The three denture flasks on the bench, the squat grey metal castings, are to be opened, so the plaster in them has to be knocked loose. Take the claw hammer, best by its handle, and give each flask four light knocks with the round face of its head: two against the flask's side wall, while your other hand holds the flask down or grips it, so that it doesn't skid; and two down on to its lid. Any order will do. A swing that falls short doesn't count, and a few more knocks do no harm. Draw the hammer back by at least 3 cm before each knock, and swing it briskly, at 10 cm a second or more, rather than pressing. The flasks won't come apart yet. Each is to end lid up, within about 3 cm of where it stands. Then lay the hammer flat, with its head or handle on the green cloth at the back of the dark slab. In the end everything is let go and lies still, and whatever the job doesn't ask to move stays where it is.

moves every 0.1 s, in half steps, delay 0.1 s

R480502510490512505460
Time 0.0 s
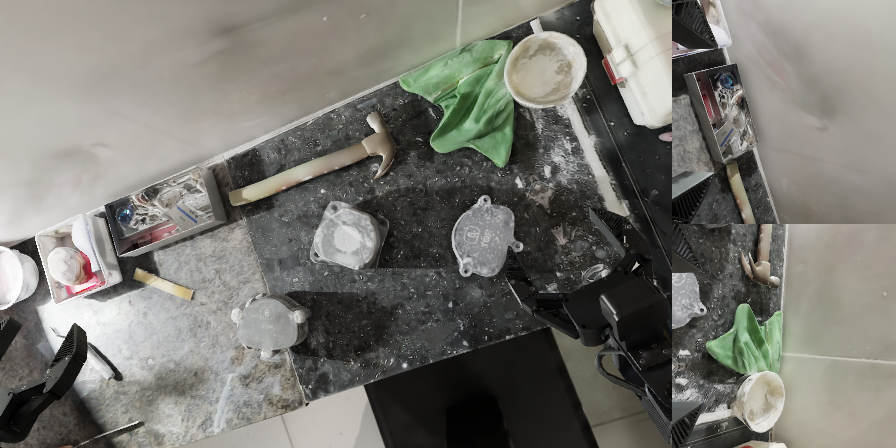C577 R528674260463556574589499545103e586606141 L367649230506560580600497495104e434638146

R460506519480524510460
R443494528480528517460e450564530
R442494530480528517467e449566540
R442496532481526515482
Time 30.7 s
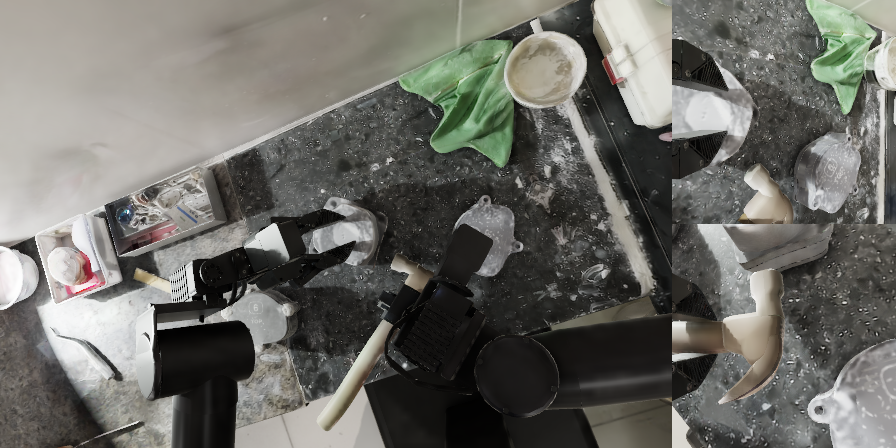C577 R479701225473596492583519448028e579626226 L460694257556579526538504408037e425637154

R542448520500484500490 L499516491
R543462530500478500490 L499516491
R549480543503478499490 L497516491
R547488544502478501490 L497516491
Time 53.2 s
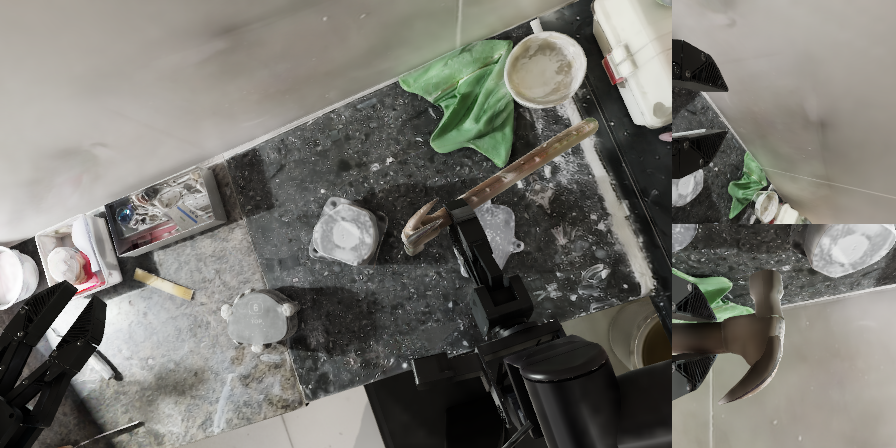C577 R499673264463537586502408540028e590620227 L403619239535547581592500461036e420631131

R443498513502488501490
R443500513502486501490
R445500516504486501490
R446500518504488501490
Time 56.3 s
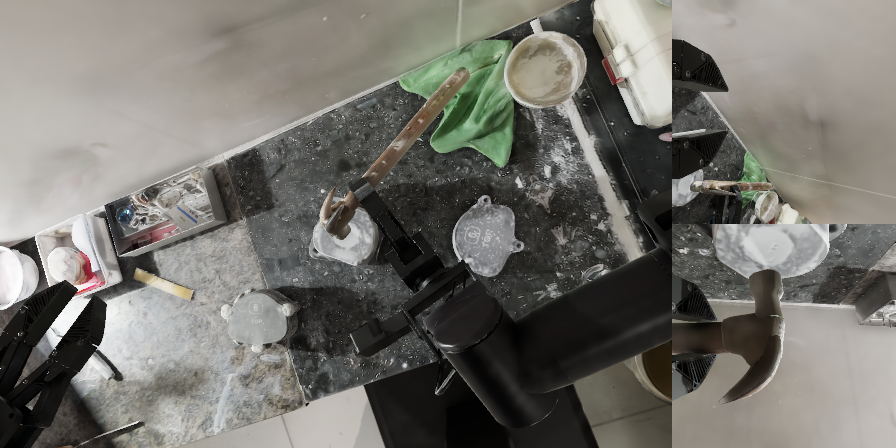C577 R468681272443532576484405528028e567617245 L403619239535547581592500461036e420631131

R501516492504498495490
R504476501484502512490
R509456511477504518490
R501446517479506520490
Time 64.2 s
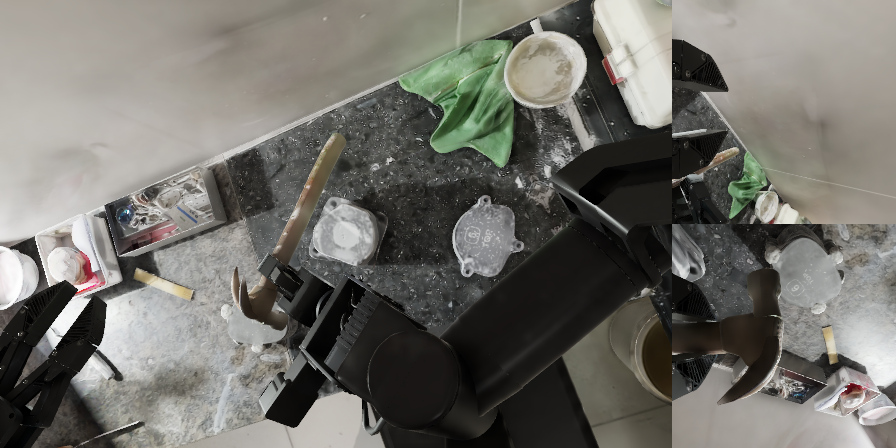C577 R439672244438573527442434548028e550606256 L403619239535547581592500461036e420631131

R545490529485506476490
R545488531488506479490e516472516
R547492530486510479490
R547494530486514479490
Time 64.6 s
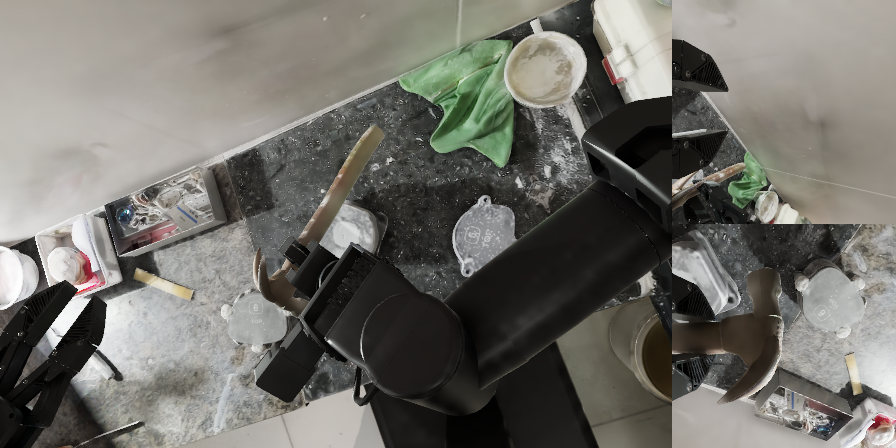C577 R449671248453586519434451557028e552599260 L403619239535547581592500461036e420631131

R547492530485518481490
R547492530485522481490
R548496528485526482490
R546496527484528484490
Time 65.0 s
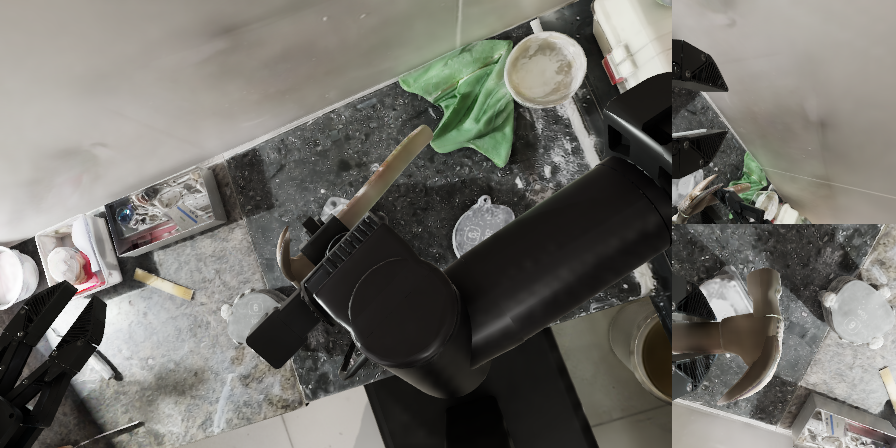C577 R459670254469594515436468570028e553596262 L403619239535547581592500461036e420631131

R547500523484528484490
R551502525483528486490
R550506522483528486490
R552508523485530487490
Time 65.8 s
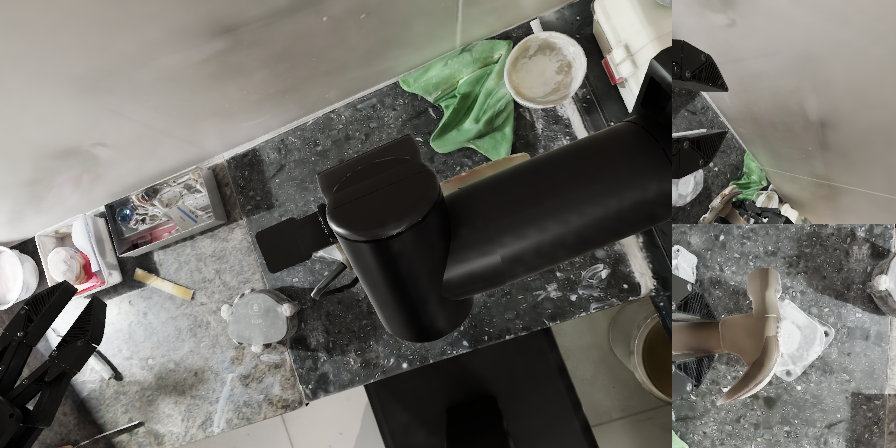C577 R478673261492600502464496593028e554593263 L403619239535547581592500461036e420631131

R554504540489546482490e483440520
R552506540489546482490e488456513
R550510539490542484490
R548514534492536487490
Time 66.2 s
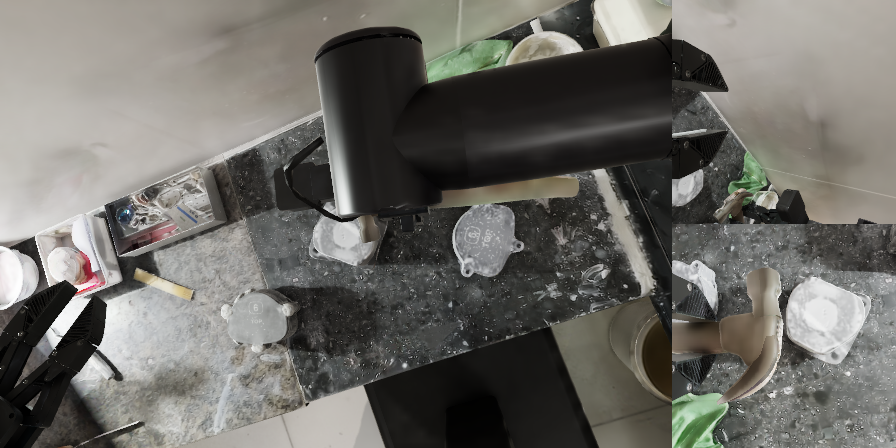C577 R488675268503600495492505600028e552584266 L403619239535547581592500461036e420631131

R550516522489536488490
R550516522489538488490
R551516525489538488490
R552516523487538488490
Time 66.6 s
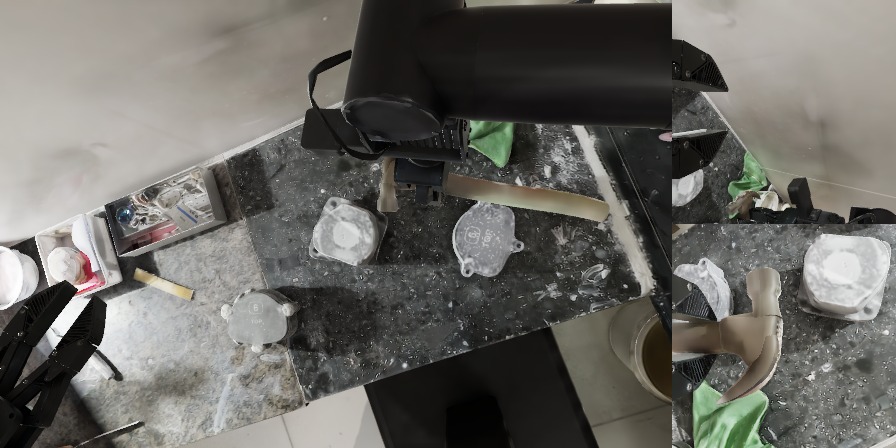C577 R497678273509599488518511598028e552583266 L403619239535547581592500461036e420631131

R552516523487536488490e497488503
R549516524489536488490
R545518523492534491490
R544524520492530493490
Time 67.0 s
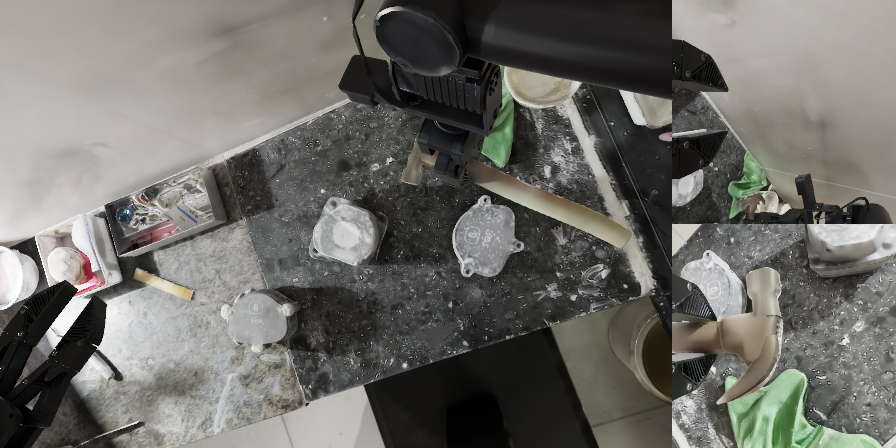C577 R506681279512597478543515589028e552582267 L403619239535547581592500461036e420631131

R540532513490528499490e508494501
R535536515494526500490e512492502
R536538518496524499490
R529544515497524501490
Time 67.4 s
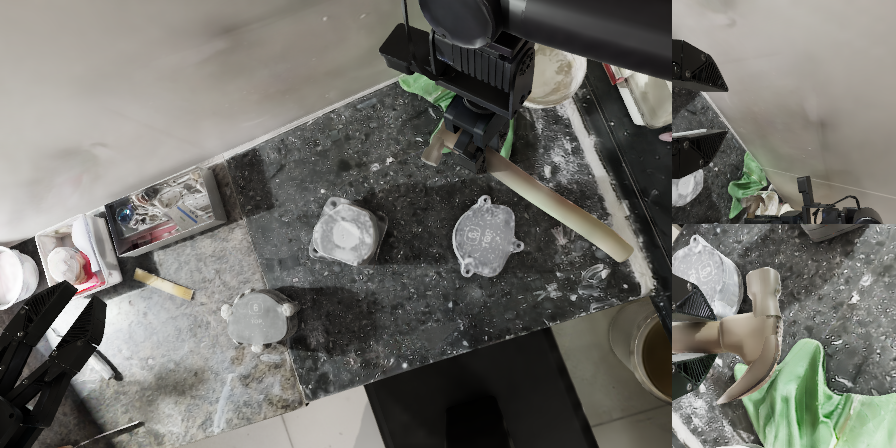C577 R513688283508596473559517579028e553583266 L403619239535547581592500461036e420631131

R521550507496518501490
R518552502496516501490e487516496
R505532497497510501490
R510526501
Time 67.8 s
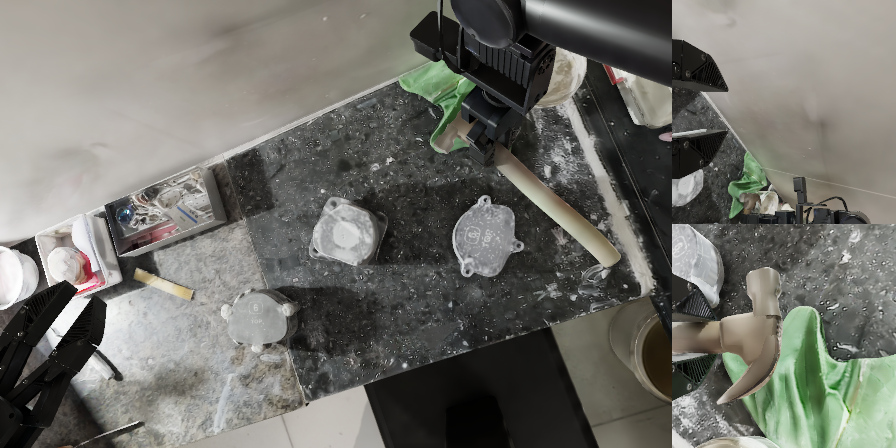C577 R516697285504596471568519571028e553586266 L403619239535547581592500461036e420631131

R504528506
R504532499498504499490
R504520493
R504516495
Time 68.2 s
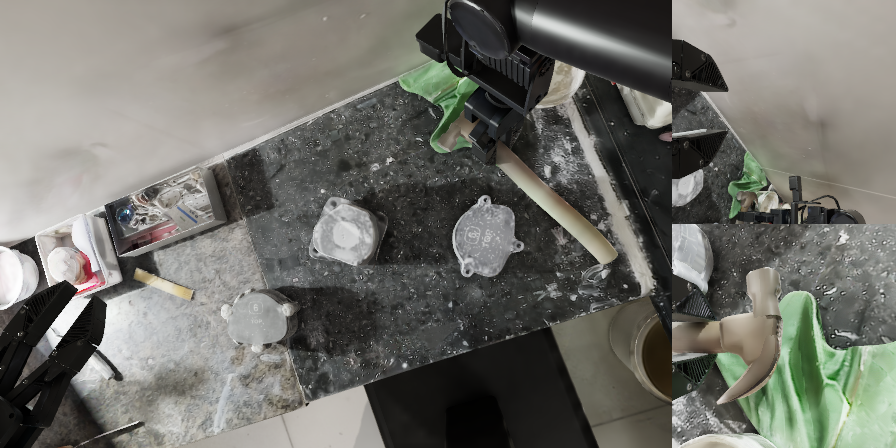C577 R517702287504596472569518570028e550588265 L403619239535547581592500461036e420631131

R503516497
R504518495
R503516497
R501516496
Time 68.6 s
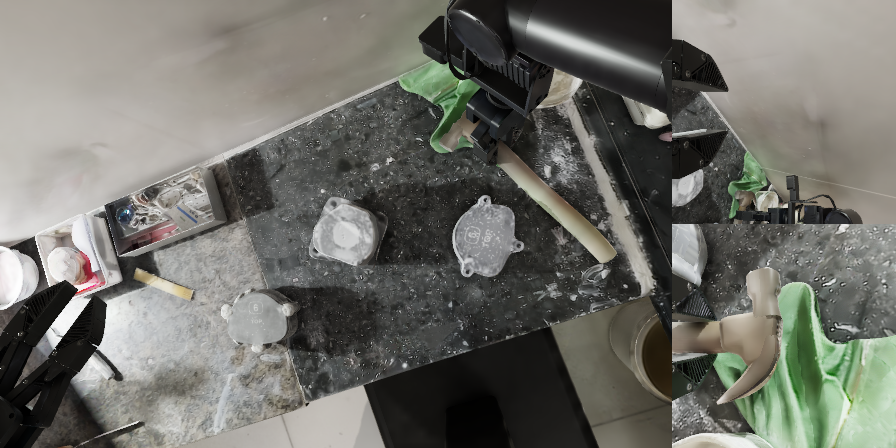C577 R518706288504596472569518570028e548590264 L403619239535547581592500461036e420631131

R503516497
R504514495
R504508495
R502502494
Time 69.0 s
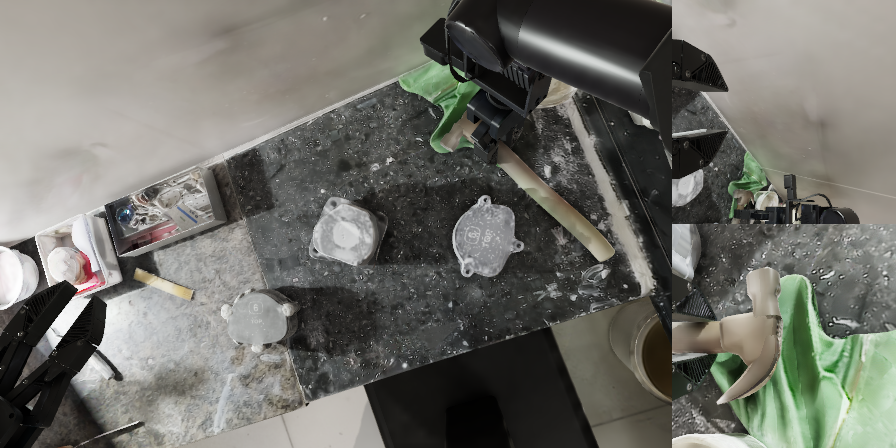C577 R518708288504596472569518570028e546591263 L403619239535547581592500461036e420631131

R500500494
R500500494
R500500494
R499500496
hold
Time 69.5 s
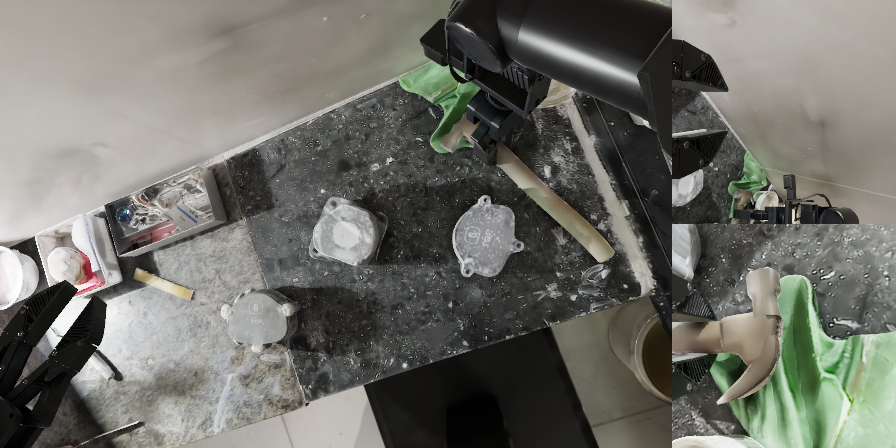C577 R518708288504596471569518570028e546592263 L403619239535547581592500461036e420631131

hold
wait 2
R501506498
R501512498
R500514500
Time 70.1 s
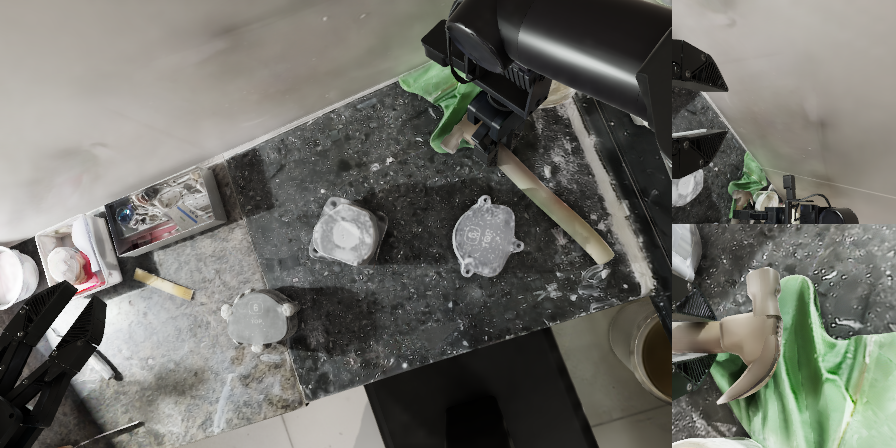C577 R518709287504596471569519569028e546592263 L403619239535547581592500461036e420631131

R499516502
R502518501
R500500500
R500500500
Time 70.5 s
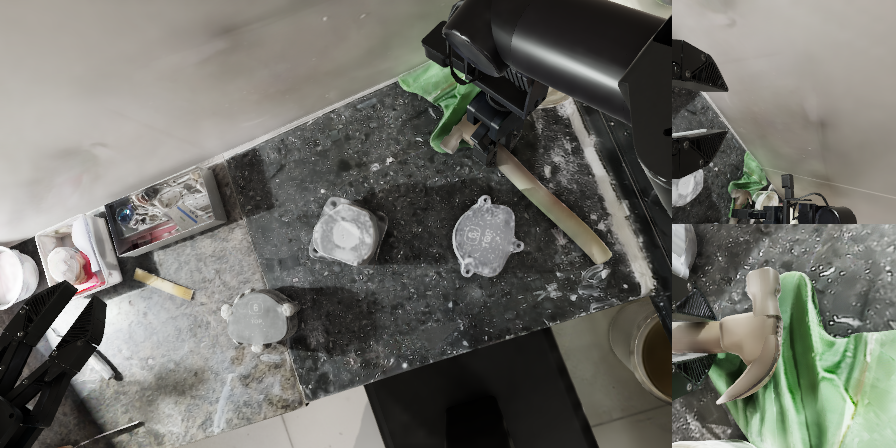C577 R518710287504595471570519569028e544593262 L403619239535547581592500461036e420631131

hold
hold
hold
hold
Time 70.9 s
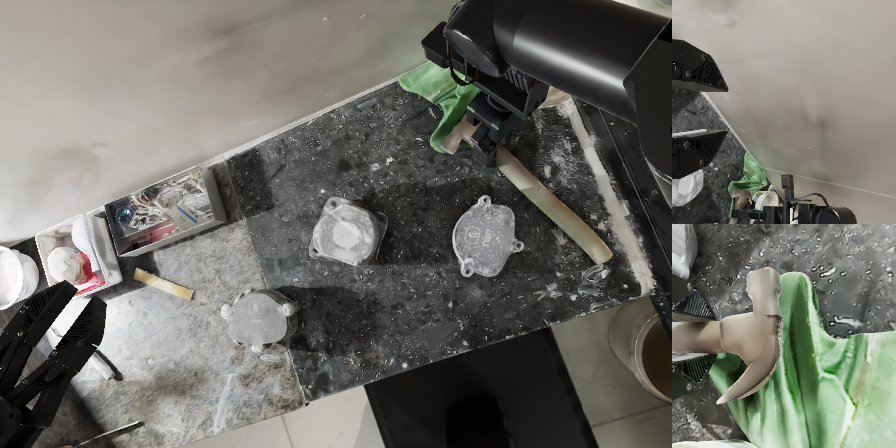C577 R518710287504596471569519570028e544593263 L403619239535547581592500461036e420631131

R500502500500500500524
R500502500500500500524
R500500500500500500521
R502500501498500499508
hold
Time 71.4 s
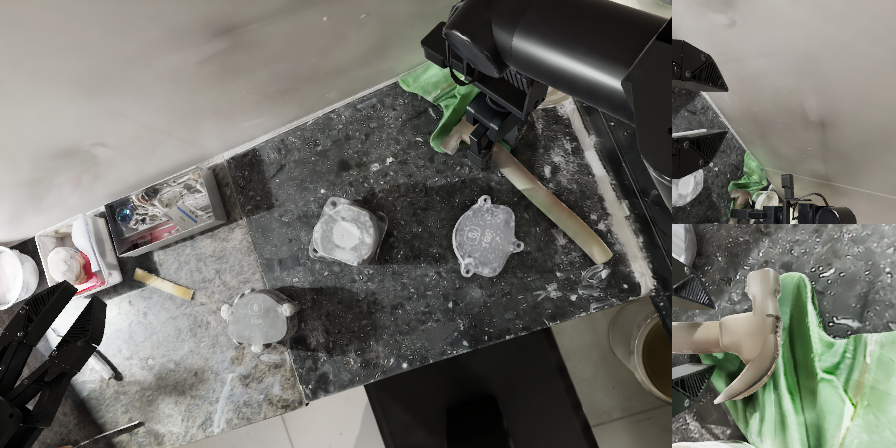C577 R518710287503595470569519569049e544593262 L403619239535547581592500461036e420631131

hold
hold
hold
hold
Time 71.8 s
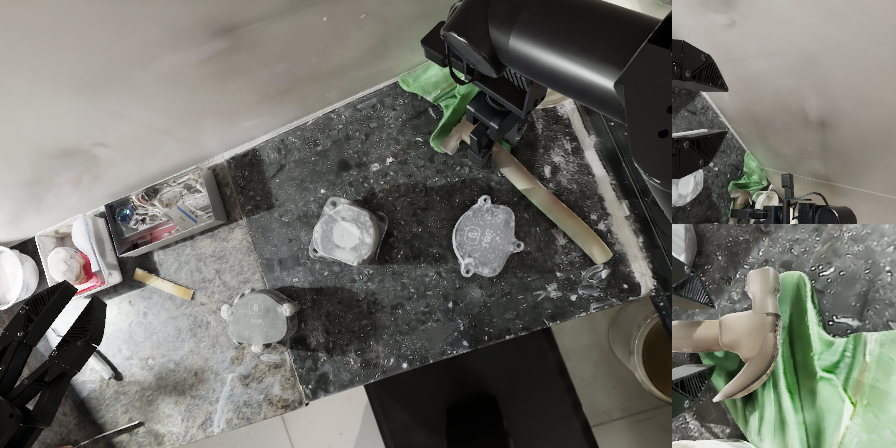C577 R518710288504595470569519570050e543593262 L403619239535547581592500461036e420631131

hold
R503468499
R503436499
R504418506505502504500
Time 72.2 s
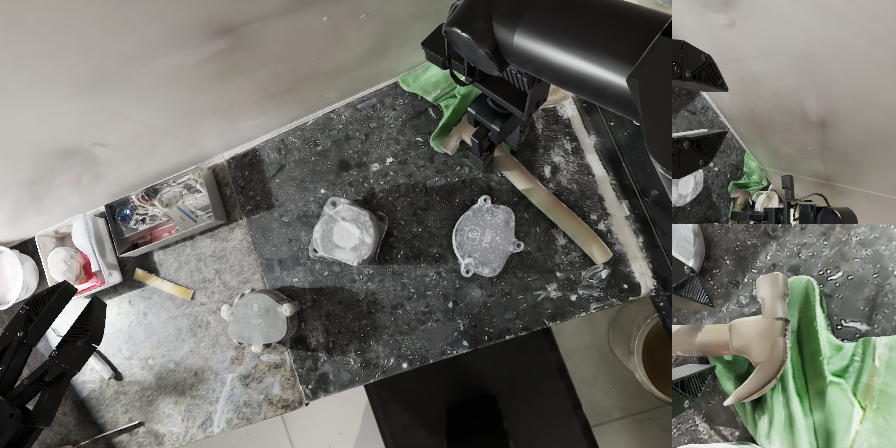C577 R519707286505595469570519569050e547591263 L403619239535547581592500461036e420631131

R508418502508500502500
R521422492508500502500
R526426485511500504500
R540434481515500500500
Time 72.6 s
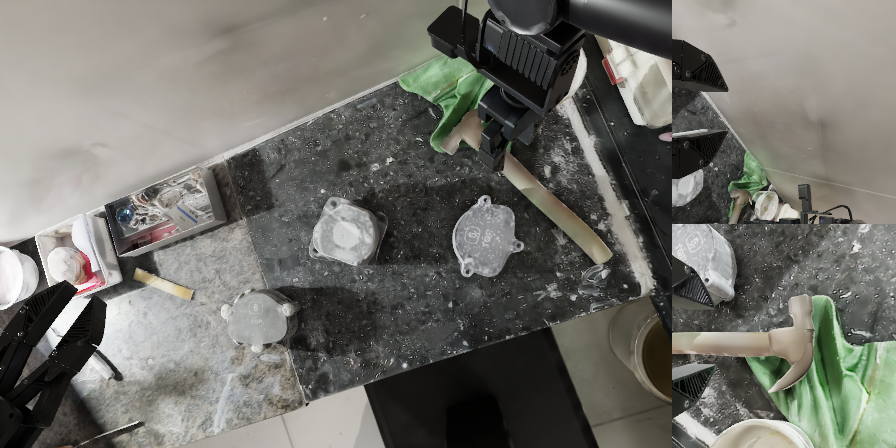C577 R522692284504597474570516570050e563583265 L403619239535547581592500461036e420631131

R541438477516500501500
R541440475518500504500
R544440474516500501500e594456467
R544440474516500501500e584456462
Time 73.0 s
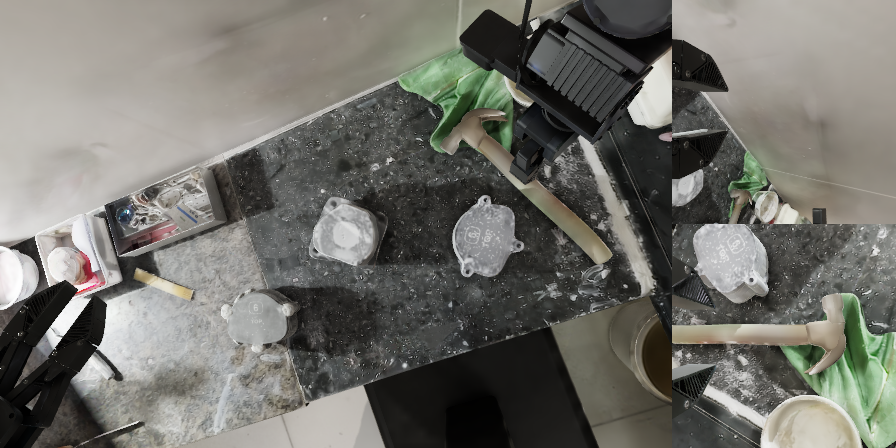C577 R531680279504599485570508571050e584576261 L403619239535547581592500461036e420631131

R546440475516498501500
R528464486510500501500
R505486497
R497498501
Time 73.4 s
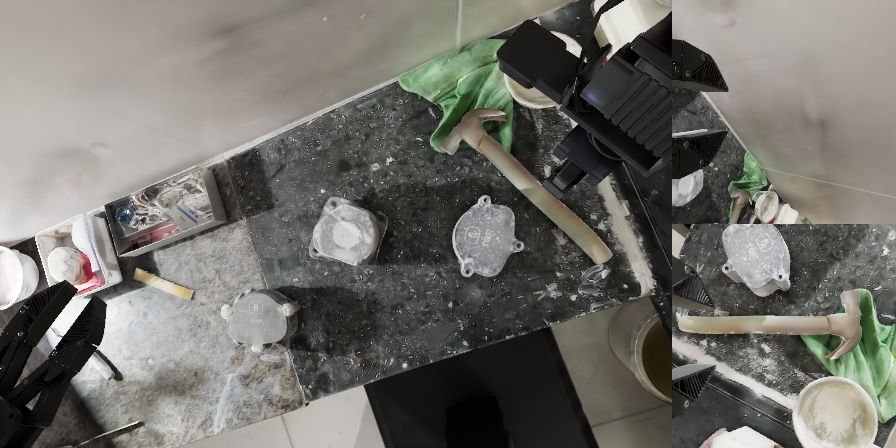C577 R538671275504600494570502572050e597570254 L403619239535547581592500461036e420631131

hold
hold
hold
hold
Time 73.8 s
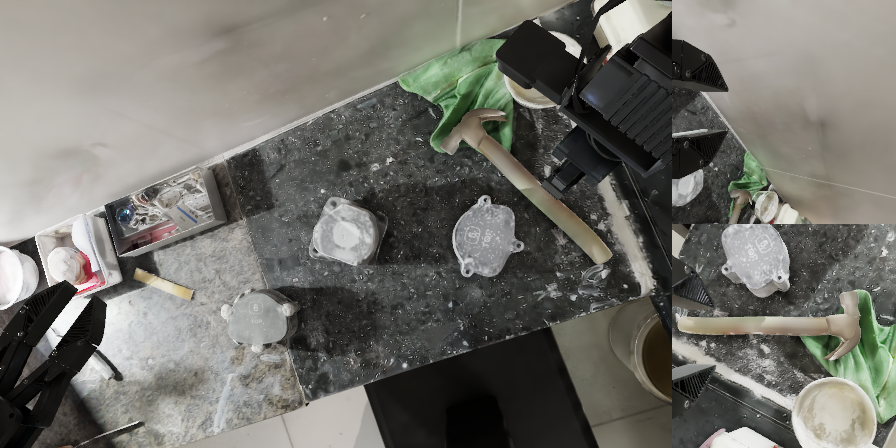C577 R538671275504600494570502572050e597570254 L403619239535547581592500461036e420631131

hold
hold
hold
hold
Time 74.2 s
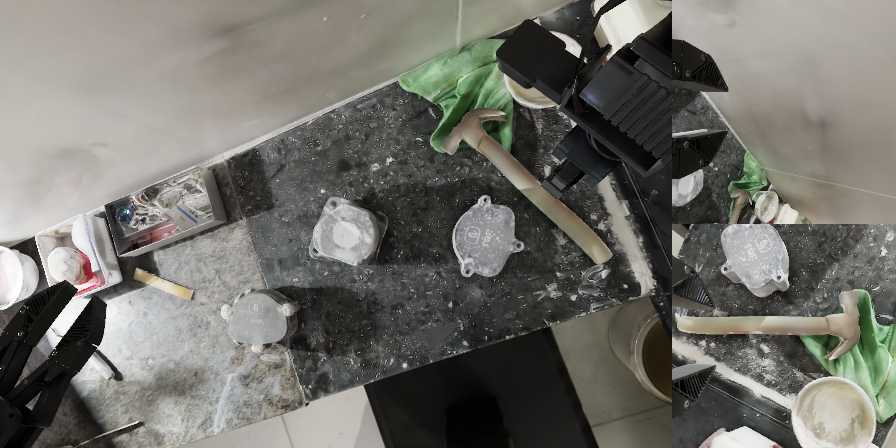C577 R538671275504600494570502572050e597570254 L403619239535547581592500461036e420631131

hold
hold
hold
hold
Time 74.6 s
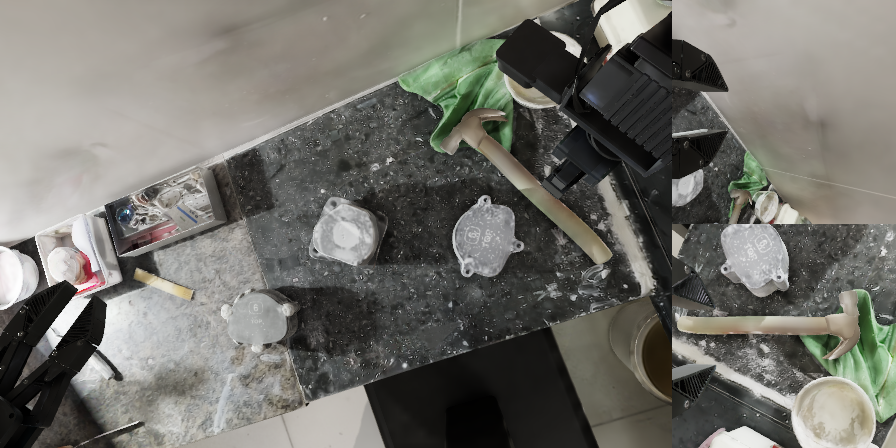C577 R538671275504600494570502572050e597570254 L403619239535547581592500461036e420631131

done
